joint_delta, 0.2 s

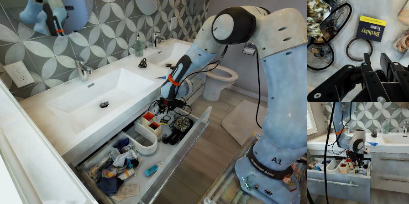R joints -14 42 7 -121 2 167 36, 570 -52 -197, 8 9 -99, 72 69 12, 20. Camera 55 500 520, 58 -50 -64, -65 -76 0

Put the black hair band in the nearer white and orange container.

R509550496539496511501501
